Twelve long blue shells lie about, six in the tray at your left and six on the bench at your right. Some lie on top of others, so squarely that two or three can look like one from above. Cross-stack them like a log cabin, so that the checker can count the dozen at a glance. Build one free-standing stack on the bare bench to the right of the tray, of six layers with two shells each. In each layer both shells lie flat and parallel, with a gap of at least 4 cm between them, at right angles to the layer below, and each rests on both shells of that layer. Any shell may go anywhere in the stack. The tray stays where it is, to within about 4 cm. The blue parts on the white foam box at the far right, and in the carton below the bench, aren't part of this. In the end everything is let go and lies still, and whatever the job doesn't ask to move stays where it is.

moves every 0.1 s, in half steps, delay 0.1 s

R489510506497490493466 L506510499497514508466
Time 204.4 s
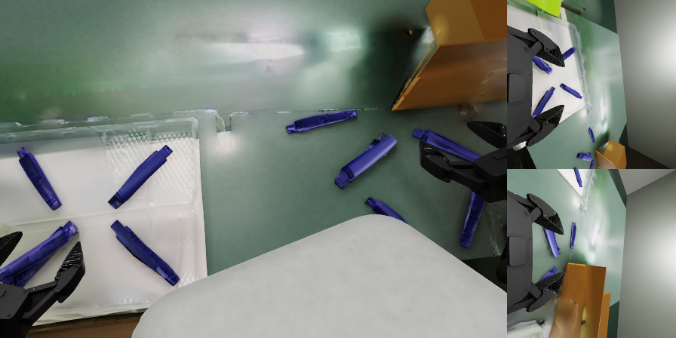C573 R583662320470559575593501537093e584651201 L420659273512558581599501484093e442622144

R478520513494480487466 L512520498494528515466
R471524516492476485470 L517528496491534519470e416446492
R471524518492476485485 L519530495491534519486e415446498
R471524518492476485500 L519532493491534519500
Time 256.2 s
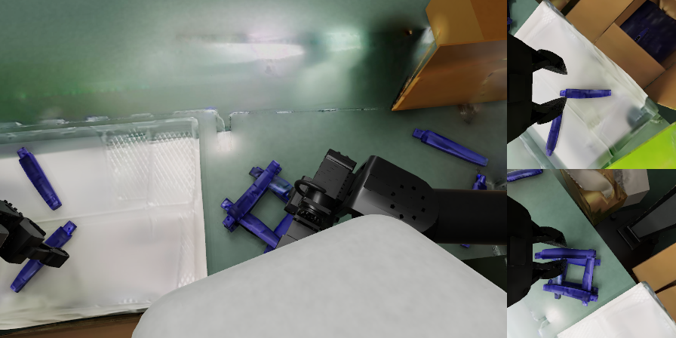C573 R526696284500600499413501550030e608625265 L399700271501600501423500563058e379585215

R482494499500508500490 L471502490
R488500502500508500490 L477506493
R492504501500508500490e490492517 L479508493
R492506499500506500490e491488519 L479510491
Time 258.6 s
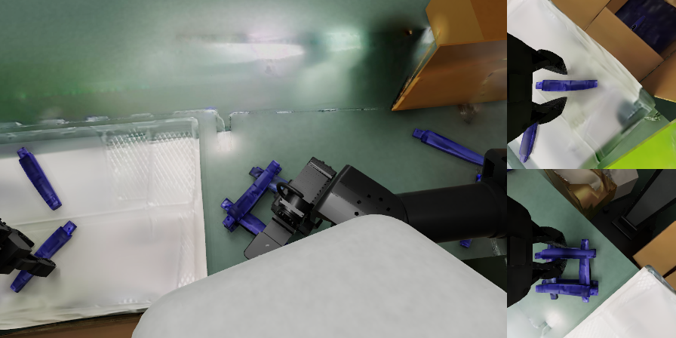C573 R520704283499600499421500561030e601625271 L389713267500600501423500564058e379588215

R504502503500500498520 L502502500500500500460
R502502500500500500518 L500500500500500498460
R502502500500500500508 L502500500500500498469
L500500500500500500470
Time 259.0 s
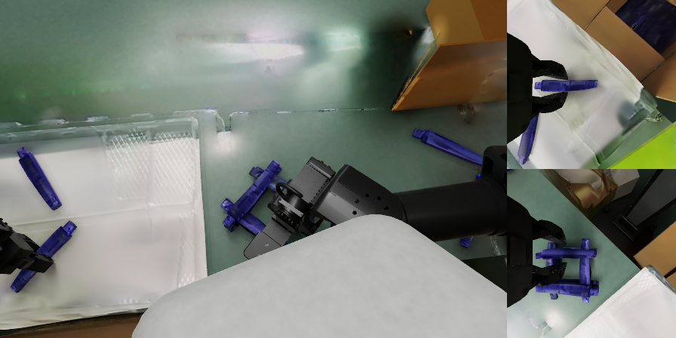C573 R520704284500600500421500561048e601624272 L389713267501600501423500564031e379588215

L500500500500500500470
L500500500500500500470
hold
R502482498 L502482500
R502464500 L502464500
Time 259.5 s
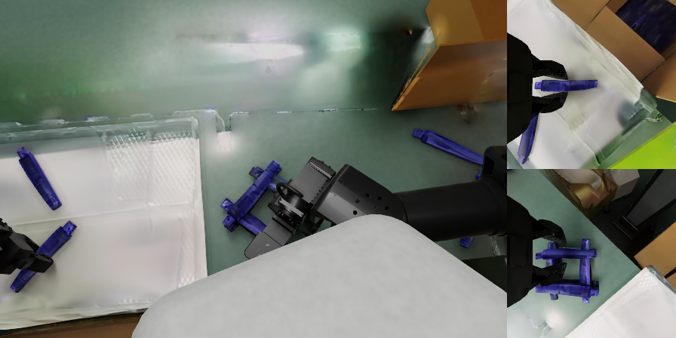C573 R520704283500600499421500561049e602623272 L389713267501600500423500564031e379588215

R518460515500488500500 L525456510502488500490
R539468526502476500500 L550458515502476500490
R555480536504472501510 L568468520502476500490
R558488535502470502510 L570478522504476501490
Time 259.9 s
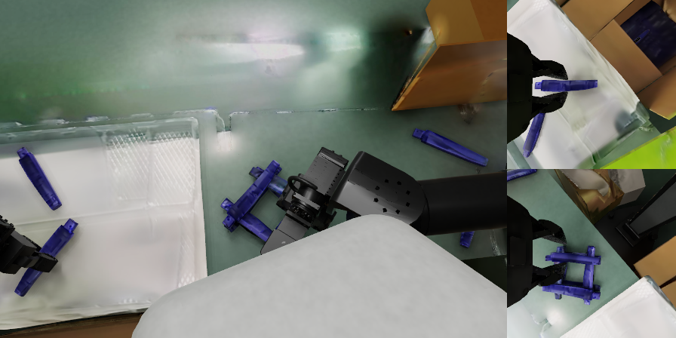C573 R526698285501600499414501551050e607618272 L396706267501600500416501554031e379586215

R561494537502472500508 L570486516502476500490
R563498541502474500500 L569490512500474500490
R561500537502472500500 L568490516502474500490
R563500537502474500500 L569492514502474500490
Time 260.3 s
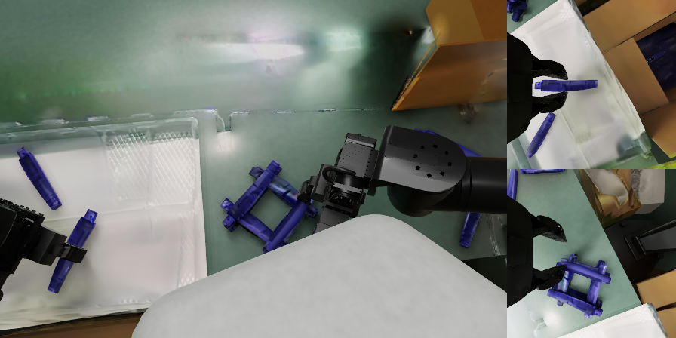C573 R538698291500600499405500530058e618609269 L410703269500600501407500537031e380586221

R562500535502474500500 L571492510500474498490
R561500537502472498500 L573492511500474498490
R561500537502472498500 L573490511500474500490
R561500537502472500500 L576490509500474500490
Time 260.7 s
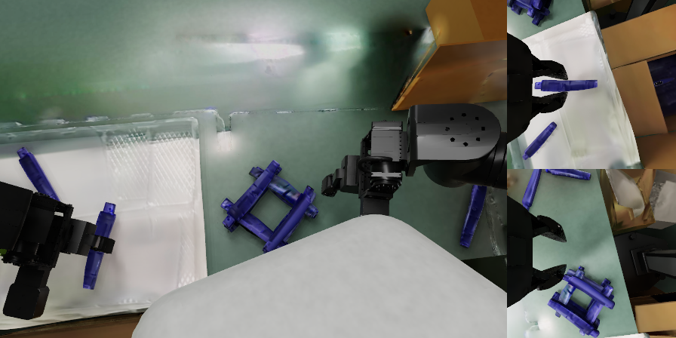C573 R550698296500600499400500509058e623602267 L424701272500600501401500517031e381588226

R563502537502472500500 L574492509500474500490
R563502537502472498500 L574492509500474498490
R562500535502472498500 L576490509500476498490
R560500535502472500500 L578490507500476500490
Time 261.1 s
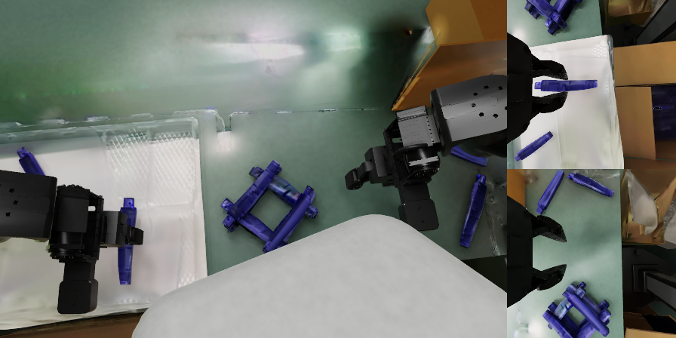C573 R562699302500600499401500487058e625598266 L438699274500600501400500497031e383590231

R562500535502474500500 L578490507500474500490
R561500537502474500500 L578490505500474498490
R559498537502472500500e497500504 L578490507500474498490e524510546
R559498537502472500500e495502503 L578490507500476498490e529512551
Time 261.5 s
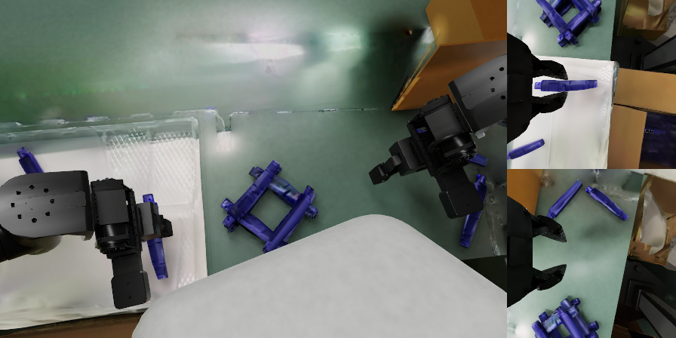C573 R575700307500600499406500466058e626596267 L453698276499600501403500477031e387593238

R556502534500472500500 L576490507500476500490
R556502532500472500500 L578490505500474500490
R553498536502472500500 L580488505500476498490
R554496534502470500500 L580488505500476498490
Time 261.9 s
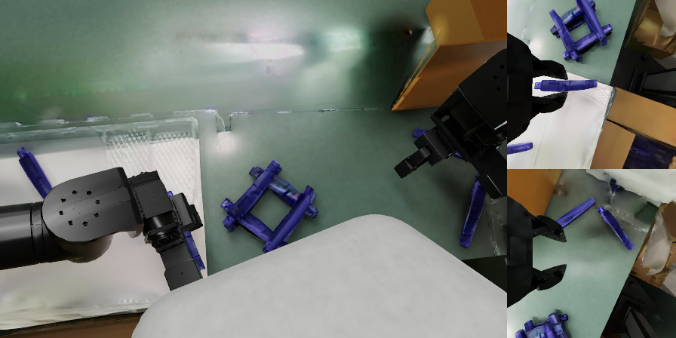C573 R588701313501600499415500447058e625595267 L467696277499600501409499458031e394597249

R554496532502470500500 L580490507500474498490
R555498528500470500500 L582490506500474498490
R557500526500470500500 L580488505500474498490
R555500526500470500500 L580488505500476498490
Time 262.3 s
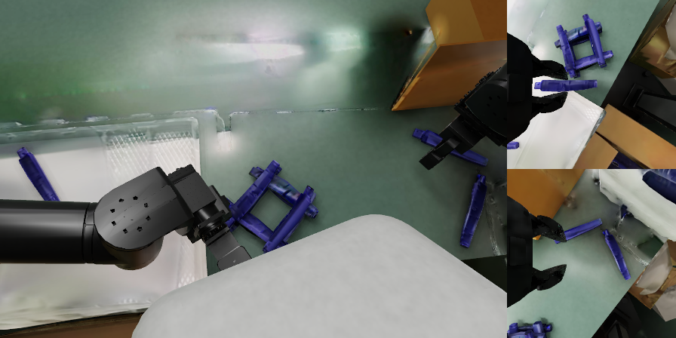C573 R599701320500600500428500430058e627592266 L482694279498600501419499441031e404603258

R534500513500482500500 L552492503500486498490
R531502510500486498500 L544496502500488498490
R532502517500482500500 L540496506500484500490
R536500515500484500500 L546494505500486498490e549510527
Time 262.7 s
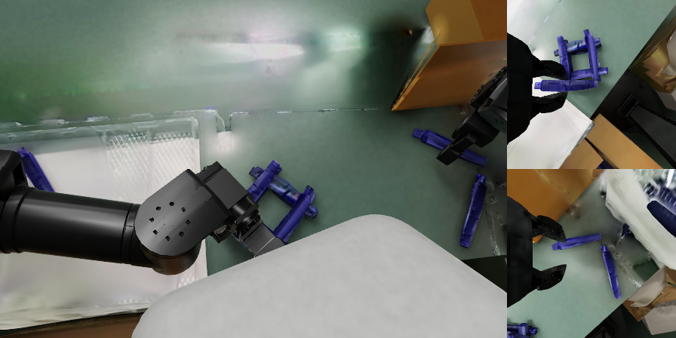C573 R607701324500600500440500420058e628590264 L492693280498600501427500431031e414608264

R525500510500490500500 L534494505500490498490
R517504508500490500500 L525498506500490500490
R515506508500490500500 L521504505500490500490
R517506507500490500500 L520504503500492500490
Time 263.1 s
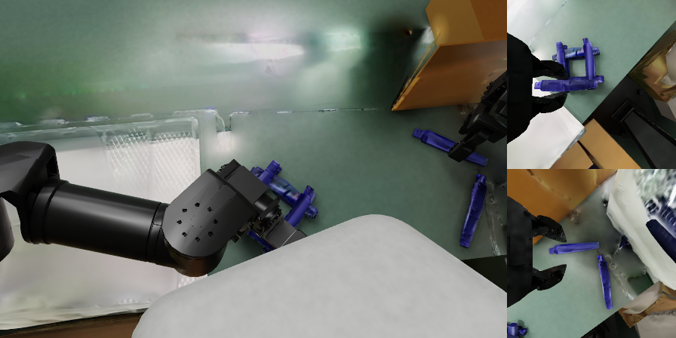C573 R612702326500600500447500415058e629590263 L498692281499600501433500426031e421610267

R513504506500492500500 L516504502500492500490
R509504505500494500500 L516502504500494500490
R507504505 L514502504500494500490
R507502505500494500500 L512500504
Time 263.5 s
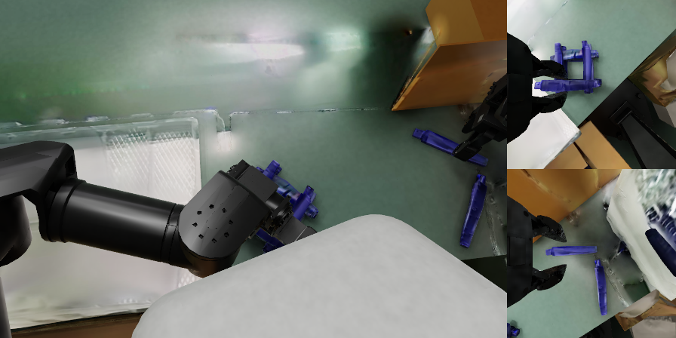C573 R615703327500600500451500413058e629590263 L501693281498600501437500423031e425611268

R505504505500494500500 L512502502500494498490
R506504503500494500500 L512502504
L508500503
L504498503
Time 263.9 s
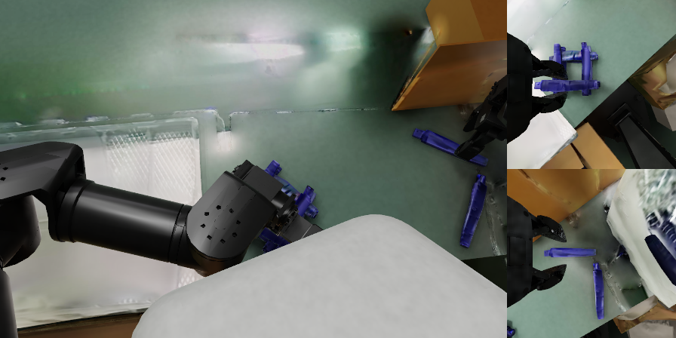C573 R616704328500600500454500411058e629590263 L503694281499600501439500421031e427613269

hold
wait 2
R500520502 L502512502
R502540502 L502528500
R501550496 L500534498
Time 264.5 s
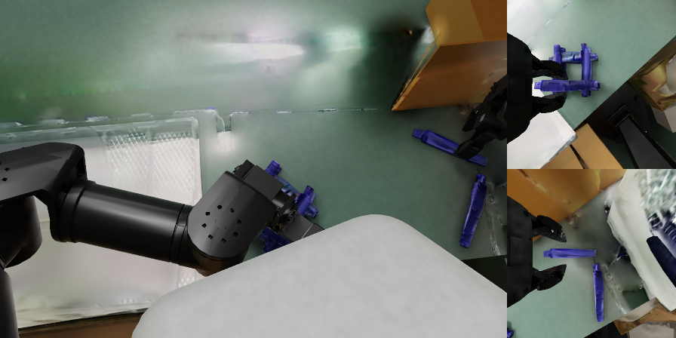C573 R616706328500600501455501411058e629591264 L504695282499600501439501421031e427613268

R503548496 L499532496
R501534496 L498520500
R501522494 L498514500
R498512498500500500460 L498506500500500500520
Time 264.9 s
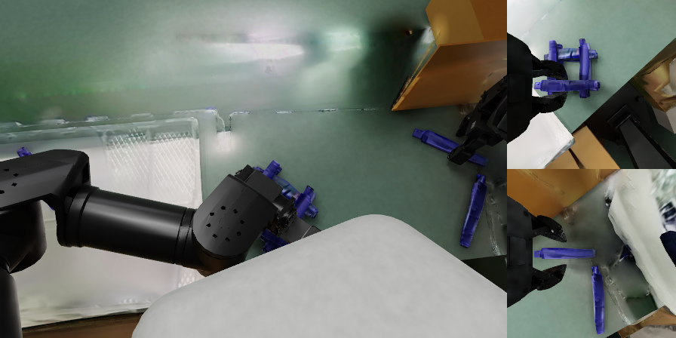C573 R617714328500600500455500411058e626594266 L504700282499600501439500421031e427616267

R498506498500498500460 L498504498500500502520
R498502498500498500460 L498502498500500502518
R498502498500500500468 L500502500500500500508
R498502498500500500472
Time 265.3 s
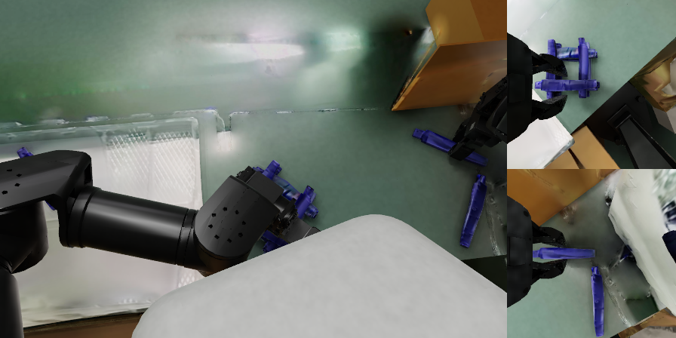C573 R617714328500600501455501411029e626594266 L504701281499600501439500421048e428616267

R498502498500500500472
R498502498500500500472
hold
R498484498 L498482500
R496466497 L498464500
R478458499 L473462508500502500500
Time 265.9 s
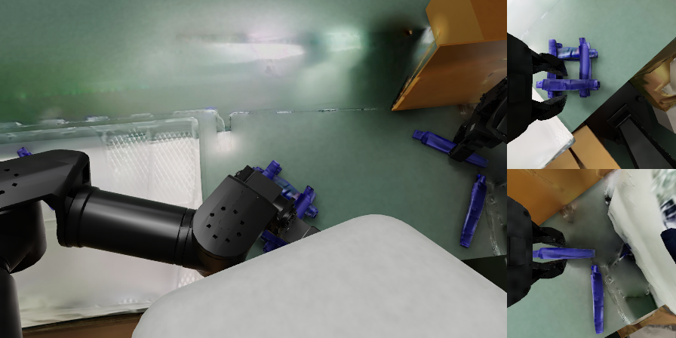C573 R616713327500600500455500411029e627594265 L503699281499600501439500421049e426615267

R458462496502502500490 L445472514500504500500
R448468497 L433482519
R446474496502502500490 L433490517502504500509
R444480494 L431496518502504500509
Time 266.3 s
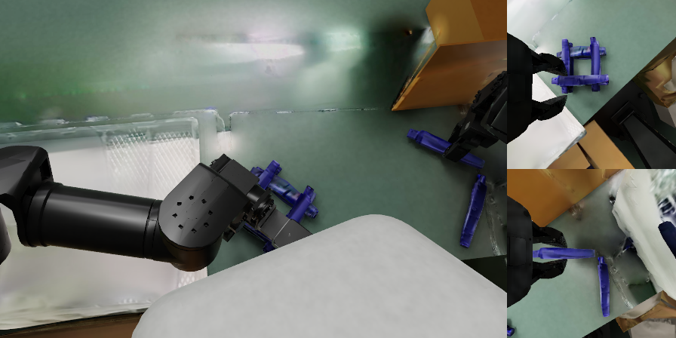C573 R609707325501600500454500411029e628591265 L494694284499600501437500422050e417610265

R438484493502502502490 L427500516500504500507
R440484495 L427502516
R440486493502502500490 L427500518500502500500
R441488490 L429500518500502500500e452464467
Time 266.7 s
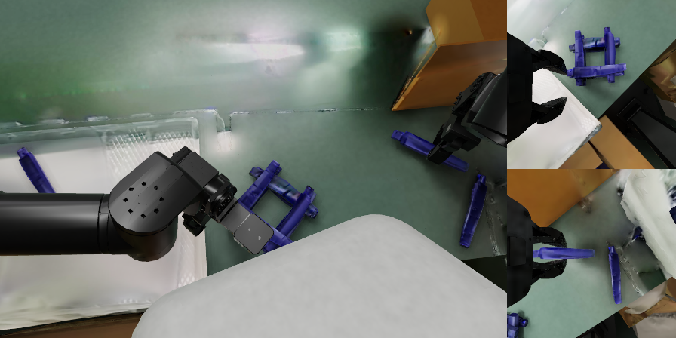C573 R599704322501600500451501413029e626591267 L480694287499600501434500424058e405605258

R439488489500502502490 L426502520500502500500e454464467
R439488489 L422502519502504502500
R441490491502502500490 L425504517
R441490490e482518516 L427504518500502502500
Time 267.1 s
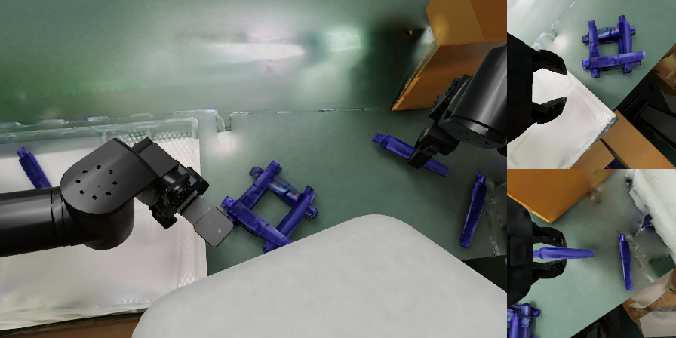C573 R587702319501600500450500414029e623593270 L466695290499600501432500426058e396599251

R439488489500502502490 L424504519500504500500
R439490489 L424504519
R441490491502504500490 L425504517500502502500
R441490490 L425504517
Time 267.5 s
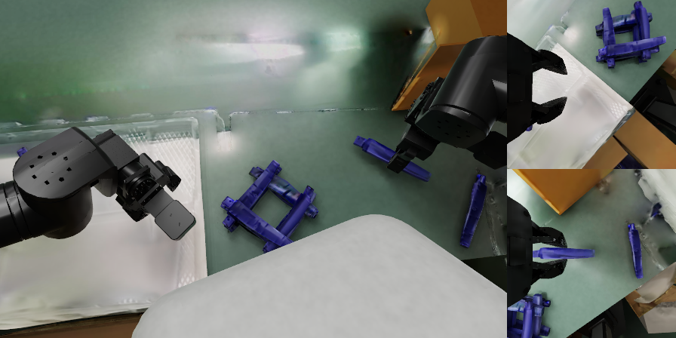C573 R576701316501600500448500414029e619596273 L452696293499600501430500429058e390595243

R441488490500502502490e475502523 L427504518500502500500
R445490490500504502490e474494525 L425504517500502500500
R448488495 L425504517500502500500
R446488494 L426504520502502502500
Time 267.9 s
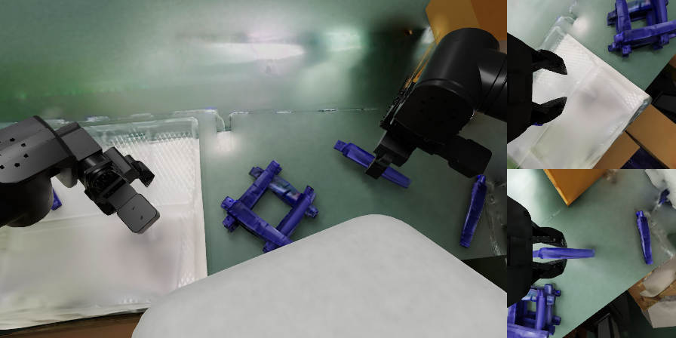C573 R563699312501600500446500416029e613598278 L436697297500600501428500431058e387593238

R443488492500504500490 L424504519502502502500
R443490490e468490526 L425504517500504500500
R445490490e470480526 L425504517
R452488493502502498490 L425504517500502502500
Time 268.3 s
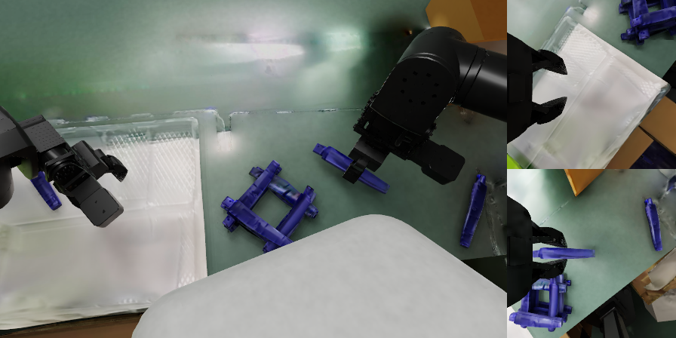C573 R553697310500600499445499417029e608598282 L424697300500600501426501433058e385591235

R449488493 L425504517500504502500
R447490490502504500490 L427504518
R445490492 L426504520500502500500
R447490490500504500490e462484523 L426504520500504500500
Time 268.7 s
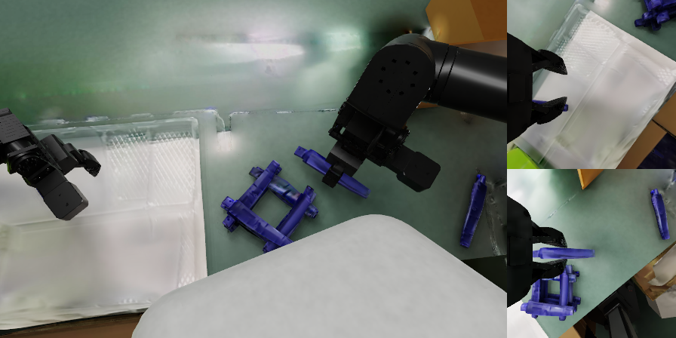C573 R542695307500600500443500418029e602597286 L410698303500600501424500435058e385590235

R447488492e463482521 L426504520
R450488495 L429504518502502502500
R449490493502502498490 L431504518502504502500
R452492493 L435502515e514494530
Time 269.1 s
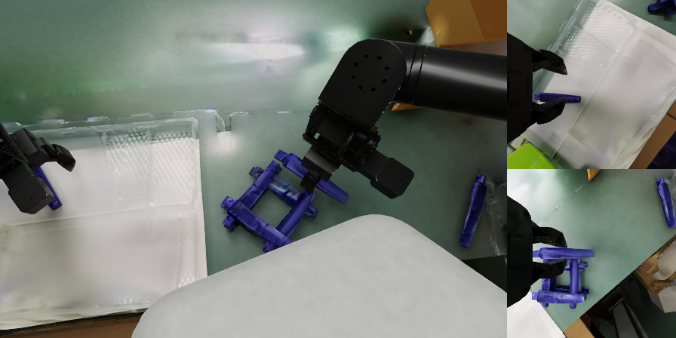C573 R531694304500600499441500419029e595595290 L396699306499600501422500438058e386590238

R468494497 L456502512500502500500e512494526
R474498498502502500490 L463504507
R476500501 L469508508
R478502499 L471510506498502502500
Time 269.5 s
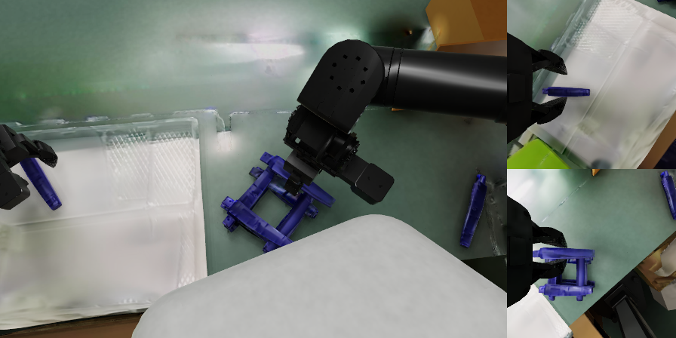C573 R524693302500600500440500420029e590596291 L387700309500600502421501439058e389590243

R484502500500502500490 L477510505
R488502498 L481508503
R490502499 L484508502
R490502499 L488506500
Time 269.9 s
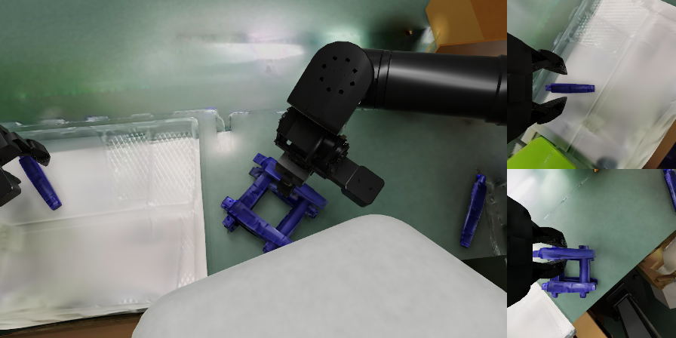C573 R521693302500600500440500420029e587596292 L383701310499600501420500439058e391591246

R492502501 L492504501
R492502501 L492504501500502500500
R492502501 L490506501
R492502501 L490506501
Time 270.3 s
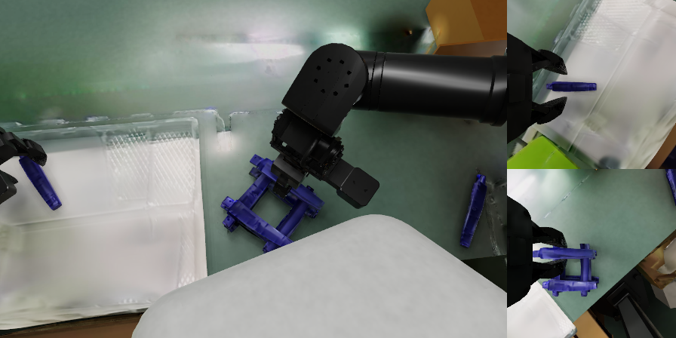C573 R519694301500600500440500420029e586596292 L381702310499600501420500440058e392592248

R496500501 L494504499
hold
hold
hold
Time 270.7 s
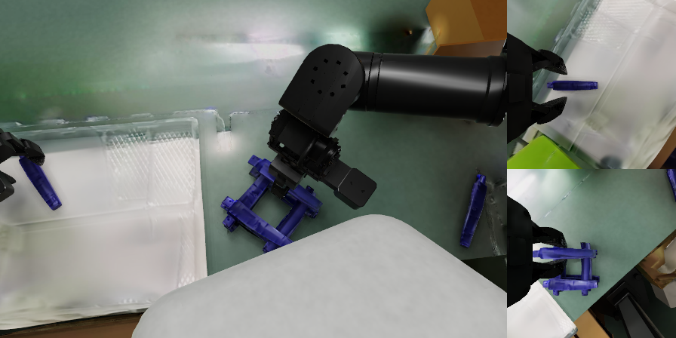C573 R518694301500600500440500420029e585597292 L380702310499600501420500440058e393593249

R500514502 L502522500
R500528502 L500544500
R500532498 L500550498
R500530498 L496546497
R500520500 L498532500
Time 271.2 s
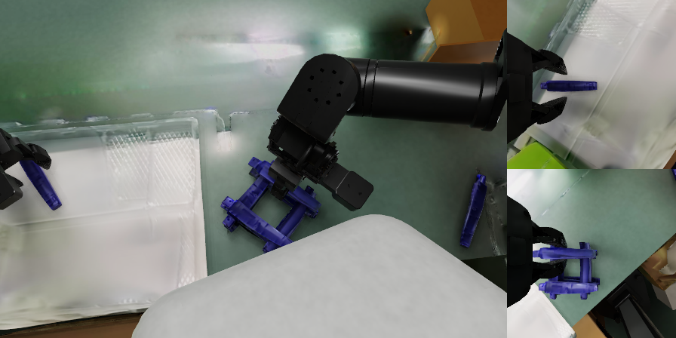C573 R519698301500600500440501420029e585599292 L380710310500600501420501440058e396596252

R500514500 L498520498
R498506500500502500520 L498508500500500500460
R498502500500502500520 L498502502500500500460
R500500500500500500518 L500500500500500500460
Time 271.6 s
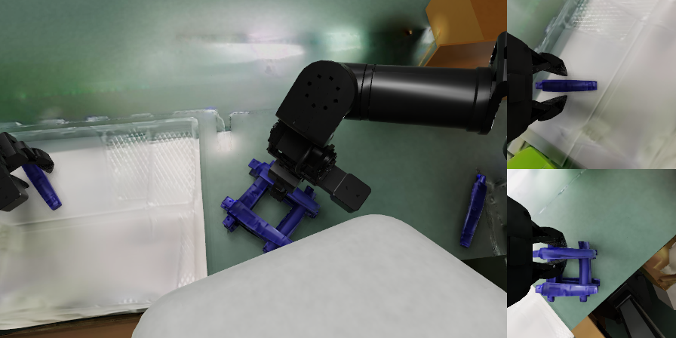C573 R518701301500600500439500421035e584600292 L380713310500600501420500440042e399599254

R500500500500500500508 L500500500500500500468
L500500500500500500468
L500500500500500500468
hold
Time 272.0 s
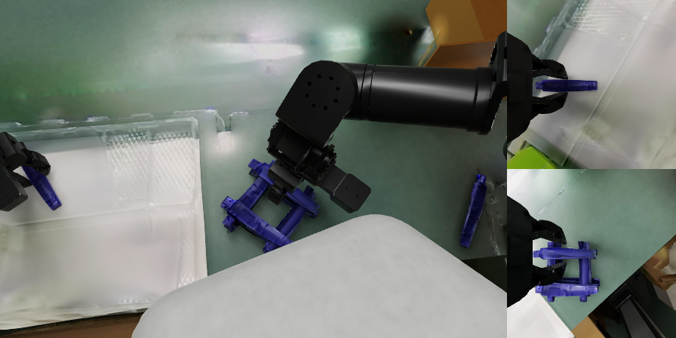C573 R518701301500600500439500421048e584600292 L379713310499600501420500440033e398599254

hold
R500482500 L502482500
R502464500 L502464500
R524460503502508500500 L524454503502508500490
R544468502502518500500 L550456503502518500490
R561482499500522500511 L573468500502522498490
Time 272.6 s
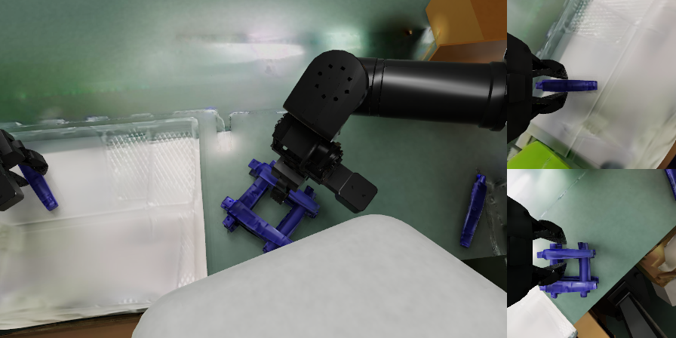C573 R521695300500600500436500424048e588598291 L382707309498600500418498443033e394595250

R563492497500520500511 L575476501502522498490
R563498497500520500509 L575484497502522498490
R564502493500522500500 L575484499502522498490
R564502493500522500500 L575486499502522498490
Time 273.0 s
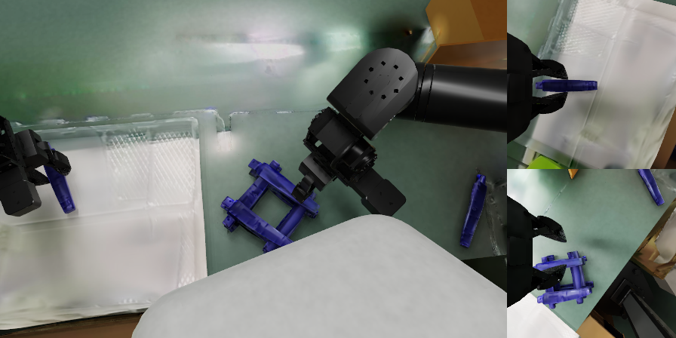C573 R533694300500600500425500434058e601596286 L396704308499600501410499457033e391591246

R564502491500520500500 L575486499502522498490
R564502493500520500500e559508456 L573486498500520500490
R564502493500522500500e557506454 L573486498500520500490
R562504493500522500500 L579484499502522498490
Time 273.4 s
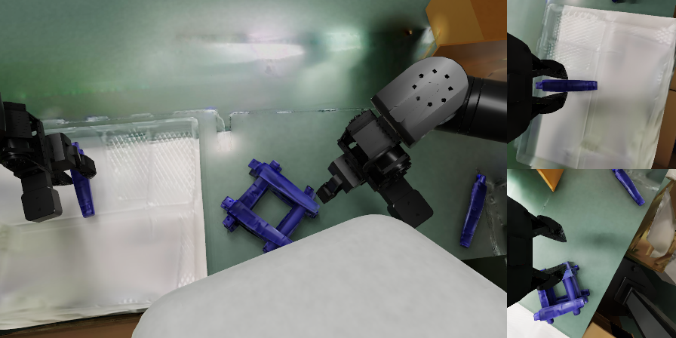C573 R546694298501600500416500446058e613596278 L411702306499600500404499471033e391589246

R562504493500522500500 L577484499502522498490
R562504493500522500500 L575486499502522500490e513486520
R564504493500522500500 L575486499502522500490e517486525
R563504495500520500500 L576488495500522500490
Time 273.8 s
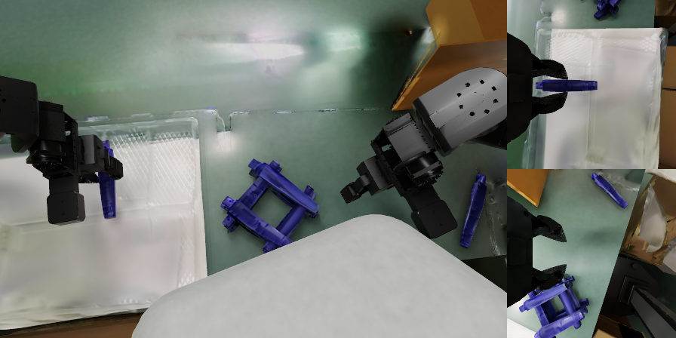C573 R559695297501600500408500460058e623595270 L426699306499600501401500485033e393588249

R563504495500520500500 L574488494500522500490
R561504495502522500500 L575486497500522498490
R562504493502522500500 L577486497500522498490
R564504493500522500500 L577486497500522500490
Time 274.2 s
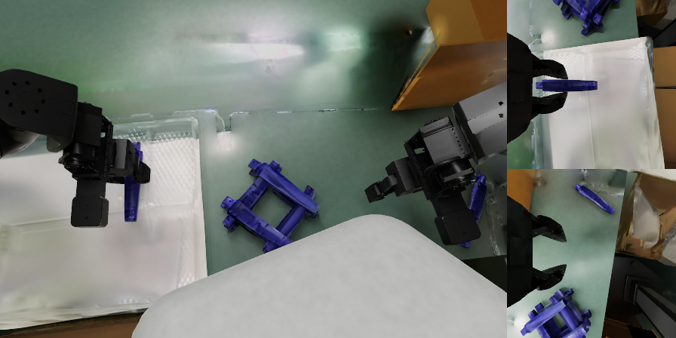C573 R571697296501600500403500474058e630593261 L440697304500600501400500501033e396587254

R563506495500522500500 L578486495502522500490
R565506495500522500500 L577484497502522498490
R566506493500522500500 L575486497500522498490
R568506494500522500500 L575486499500522500490
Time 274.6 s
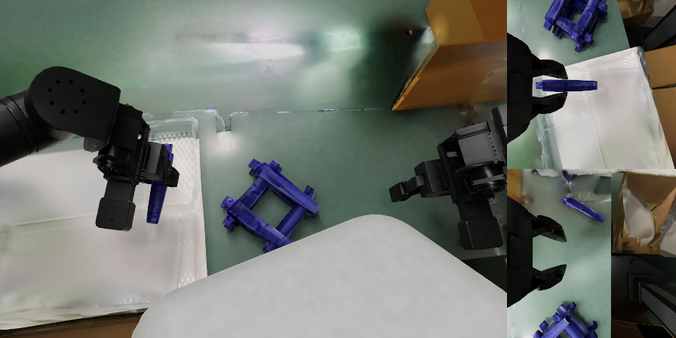C573 R583697295500600500401500489058e635590252 L454695302500600501401500516033e402587260

R568506494500522498500 L575486497502522500490
R568506494500522498500 L577486497502522500490
R564508493500522500500 L577486497500522500490
R568508494498522500500 L577486497500522498490
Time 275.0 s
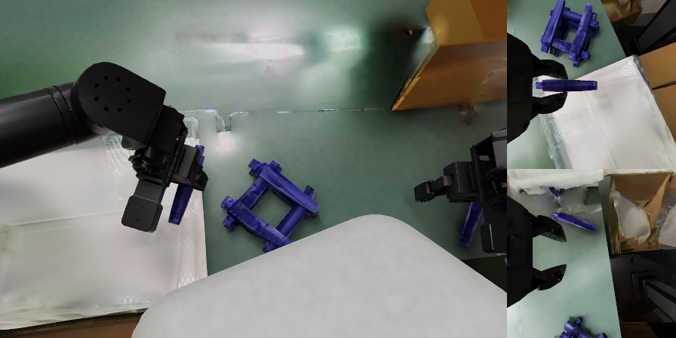C573 R596699294500600500400500504058e639587244 L469693301500600501405500530033e410586267

R568506494498522498500 L573486498502522498490
R568506494500524498500 L573486496502522500490e558486533
R564506491500522500500 L573486498500522500490e562484533
R541504494500514500500 L544490500500512500490
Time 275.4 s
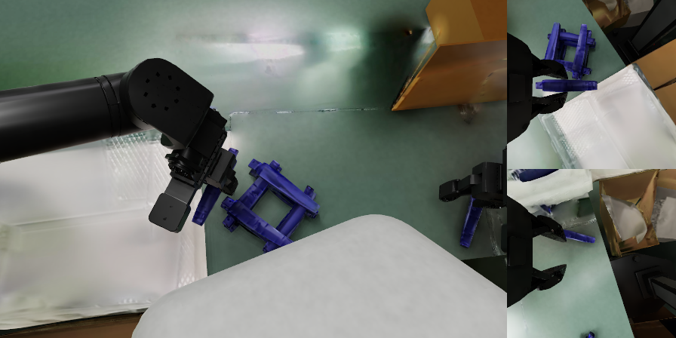C573 R608700293500600500402500520058e641585239 L484691300501600501411500545033e420585273

R535504495500512500500 L536494501500510500490
R535504495500512500500 L540492502502512500490
R541506494500512498500 L546490501502512500490
R527504498500510500500 L530492502502508500490
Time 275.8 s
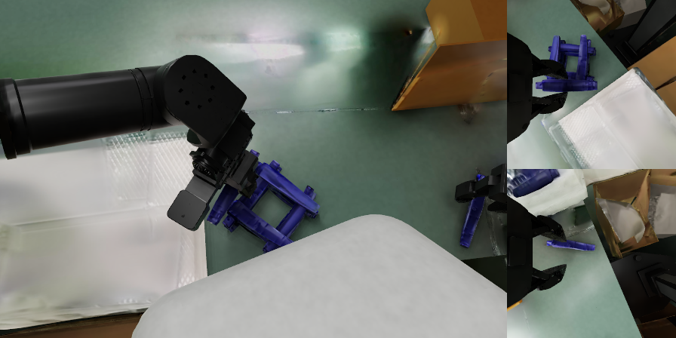C573 R616701292500600500404500528058e641584236 L492690299501600501415500552033e427584277

R523506497500508500500 L524498501500506500490
R518508499500508500500 L522502501500508500490
R519508497498508500500 L520504501500508498490
R515508496498506500500 L516502500
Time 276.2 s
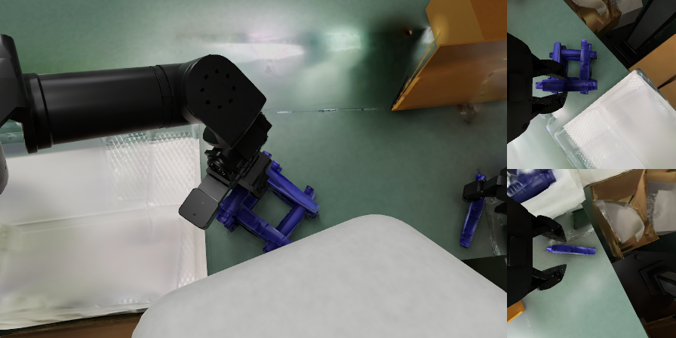C573 R619702291500600500406500534058e641583235 L497690299500600501418500557033e432585278

R510506497 L514502502500502500490
R508506499500504500500 L514500502500504500490e508516501
R510506499 L512500500e506518501
R508506497500504500500 L514502500500502498490
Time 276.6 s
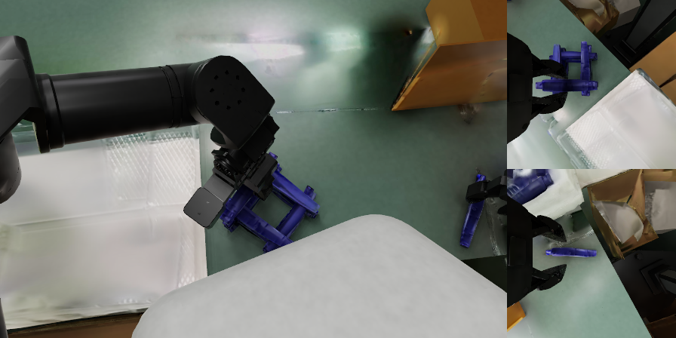C573 R622703291500600499407500536058e641583235 L499690298500600501420500559033e434586279

R508504497 L512502502500504500490
R506502499 L508500501
R504502499 L504498503
hold
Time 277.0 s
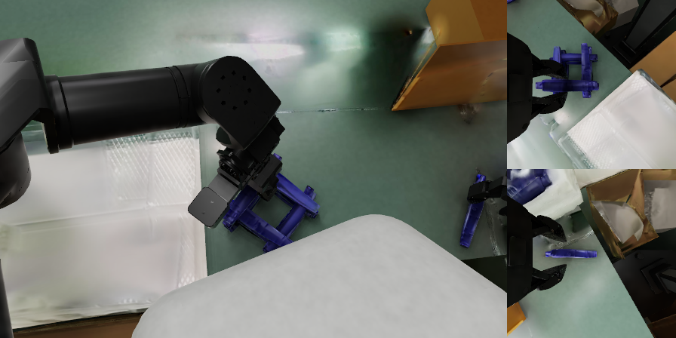C573 R623704291500600499407500538058e641584235 L501691298501600501421500561033e436587279

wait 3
R502520500 L500514500
R500542500 L500528500
R498548498 L500534498
R499544496498502500500 L501530496
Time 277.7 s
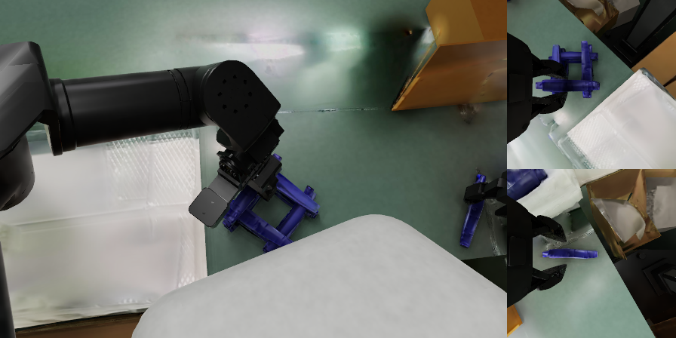C573 R623709291500600500407500538058e641585237 L501694299501600501421500561033e436589279

R502530498 L500522498
R501520496 L500514498e497522495
R500508500500500500460 L500508498500500500520e495518495
R500504500500500500460 L503504496500498498520
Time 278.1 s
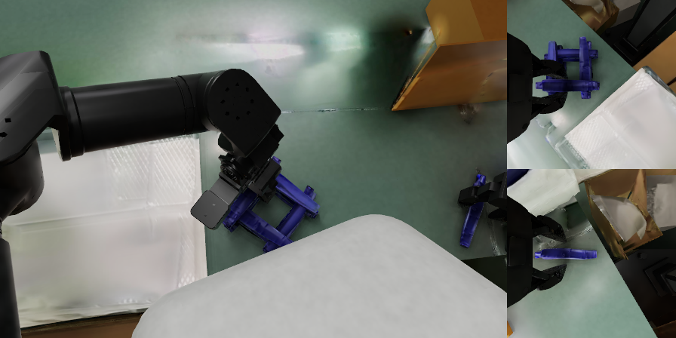C573 R623714291500600499408501539055e640587240 L501697299500600501421500561033e437592279

R500500500500500500460 L500500500500498500518
R500500500500500500468 L500500500500500500508
R500500500500500500471
R500500500500500500471
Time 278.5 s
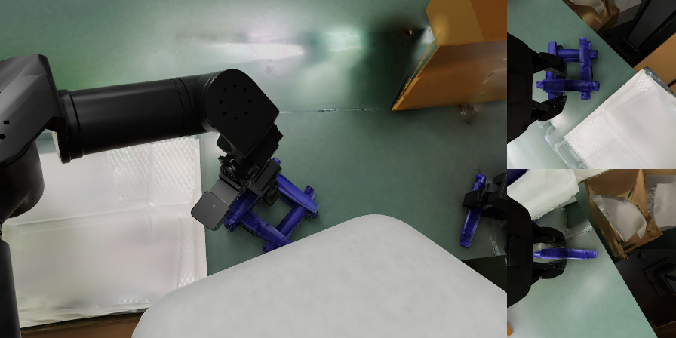C573 R623714291500600499408501539030e640587240 L501698299501600501420500561051e436593278

R500500500500500500471
hold
R498482500 L500482498
R498464500 L498464498
R471456504 L484462500
